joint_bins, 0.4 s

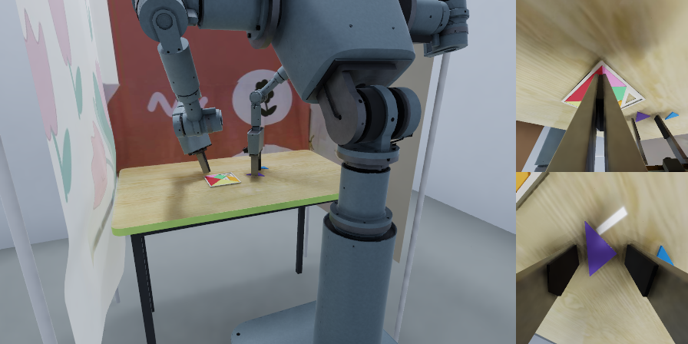R joints 24 106 127 39 -57 49 -9, 502 -5 19, -1 0 -100, 86 -51 -1, 62. L joints -162 -106 99 -66 -10 109 -64, 528 205 38, -23 -25 -94, 70 -71 1, 0. Camera -698 445 448, 88 -34 -32, -36 -93 0

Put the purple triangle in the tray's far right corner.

125 127 135 126 119 130 129 179 128 128 128 128 128 128 128 0
